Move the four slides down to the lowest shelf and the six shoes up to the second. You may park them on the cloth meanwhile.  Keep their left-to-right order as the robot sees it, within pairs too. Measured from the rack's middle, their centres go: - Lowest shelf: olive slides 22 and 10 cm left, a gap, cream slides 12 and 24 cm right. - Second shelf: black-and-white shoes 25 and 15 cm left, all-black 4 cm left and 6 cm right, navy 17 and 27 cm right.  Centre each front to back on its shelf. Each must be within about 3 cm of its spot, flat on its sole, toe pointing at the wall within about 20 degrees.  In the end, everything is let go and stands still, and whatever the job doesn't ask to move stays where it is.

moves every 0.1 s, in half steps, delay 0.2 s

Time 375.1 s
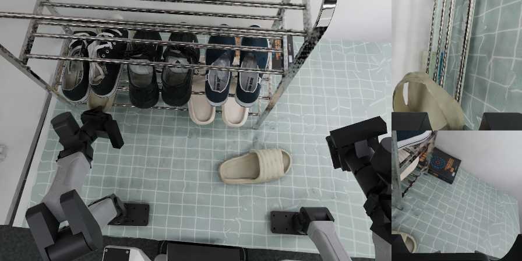C572 R594661294507559581588459523049 L419710335532552580509582443016

L504506498
L500502500496500497515
L496498502495502498515
L496498502495502498537
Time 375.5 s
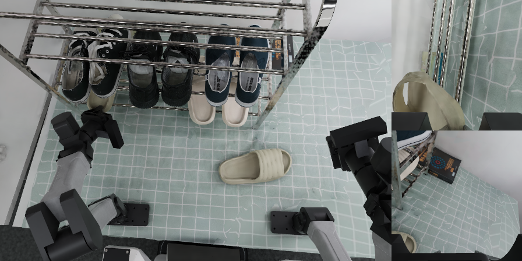C572 R594661294507559581588459523049 L419710336532551580509582443016

L500500500495500498522
L500504496495500498512
L500508491494498496500
L500508491494498496500
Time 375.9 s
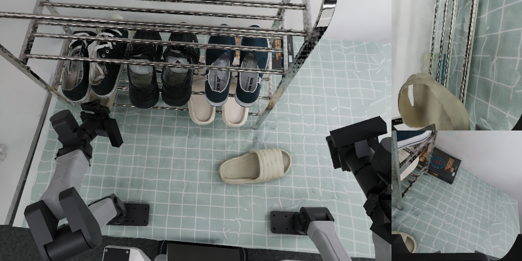C572 R594661294507559581588459523049 L419709337533551579507582444056

L498508492495498498500
L498508492494498496500
L498508492494498496500
L501502484495500498500
L504496476495502498500
L502488462492502497500
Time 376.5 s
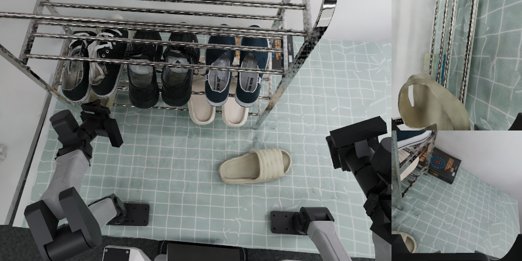C572 R594661294507559581588459523049 L419709337534551579507582444053

L498478448492502497500
L494466441
L495462438
L518472439496508500500
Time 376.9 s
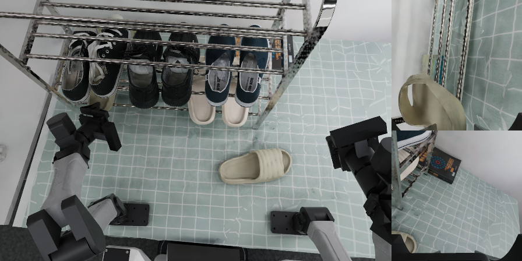C572 R594661294507559581588459523049 L419707333535552578507582443053

L541482441496514502500
L587512446494528505493
L623540446488538508493
L660548455494550505487
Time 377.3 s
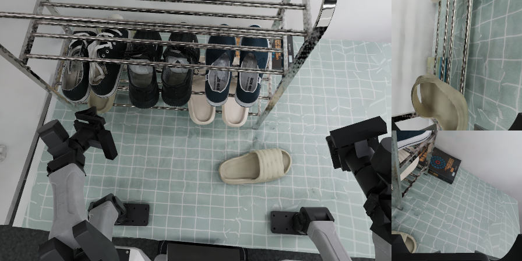C572 R594661294507559581588459523049 L420700326536551578502584445051

L665538466500552504491
L664528467506552504495
L662520472512552501500
L660514469514548498500
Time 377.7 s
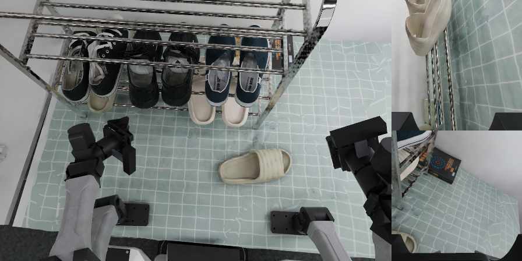C572 R594661294507559581588459523049 L448704321559551562482584448033

L657508468515546495500
L655502467519542493500
L652496466523538492500
L661474466528532485500
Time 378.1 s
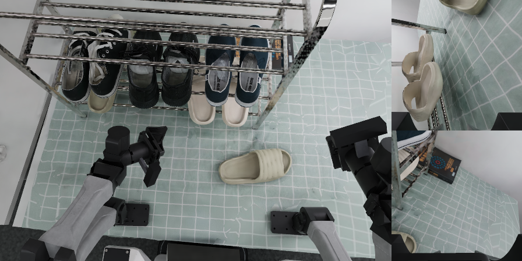C572 R594661294507559581588459523049 L479707312580548537465586463033

L672452470532526478500
L671450464529518473500
L666446464527512468500
L657450463521504466500
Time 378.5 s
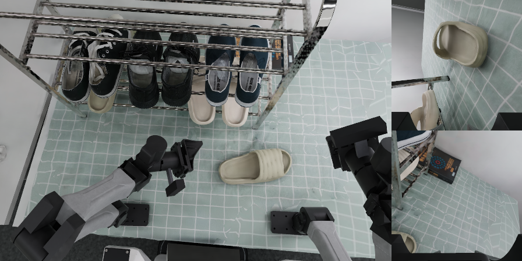C572 R594661294507559581588459523049 L507710300589543515459590482033

L647460460514500465500
L601480470509498476500
L559500479503496488500
L521494501501492493500
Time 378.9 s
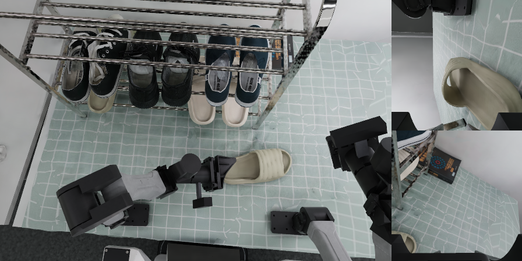C572 R594661294507559581588459523049 L533712287594535503465594496033

L509488514499488494500
L507484514499490494500
L506484513499490494500
L505488511498490496500
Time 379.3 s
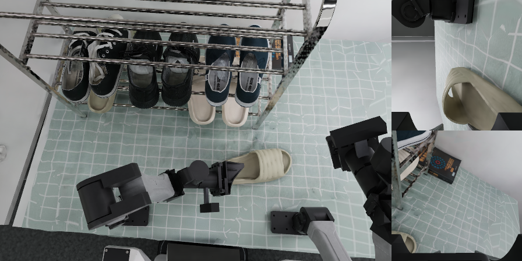C572 R594661294507559581588459523049 L537713285594533502467594497033

L502492510498490496500
L502492510496492497500
L502492510496492497500
L502494510496492497500
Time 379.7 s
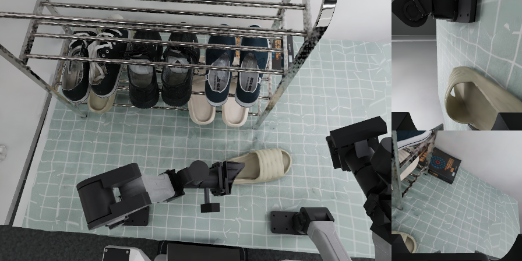C572 R594661294507559581588459523049 L538712285595532503468595498033

L502494510496492497500
L502494510496492497500
L502494510496492497500
L502494510496492497500
L502494510497492499500
L502494508499494498500
L500498504
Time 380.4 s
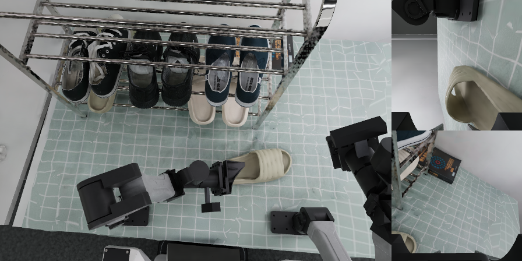C572 R594661294507559581588459523049 L538712286595532504469595497033

hold
hold
hold
L513488500501500493500
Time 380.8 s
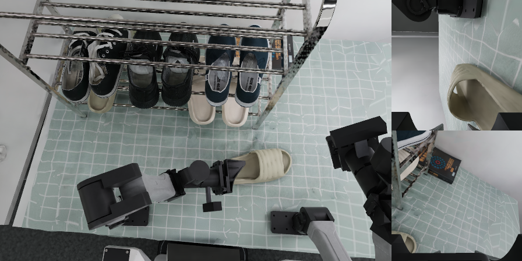C572 R594661294507559581588459523049 L538711287595531506469595496033

L527476501501502484500
L543484497500504482500
L553492495500506480500
L552504498500504487500
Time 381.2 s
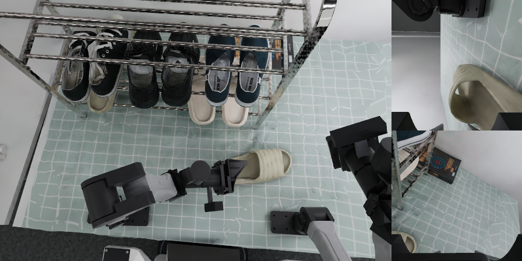C572 R594661294507559581588459523049 L540711287596528506472596496033

L547508502500500491500
L541514507498498501500
L537520509497496508500
L535520508498496510500
